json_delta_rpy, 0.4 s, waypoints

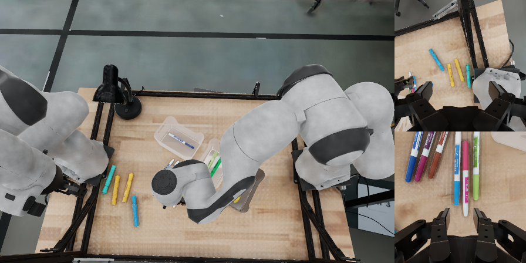R -149 114 59, 2 0 -100, -24 -97 0, 36. L -173 383 351, -1 0 -100, 28 96 0, 85. Camera -305 37 1043, 42 -1 -91, 2 -100 2

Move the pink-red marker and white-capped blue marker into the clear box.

{"right": {"position": {"x": -4.9, "y": 2.1, "z": -12.4}, "rotation": {"roll": -0.3, "pitch": 1.1, "yaw": -0.8}}, "left": {"position": {"x": -0.1, "y": 0.2, "z": 0.0}, "rotation": {"roll": 0.1, "pitch": 0.0, "yaw": 0.0}}}
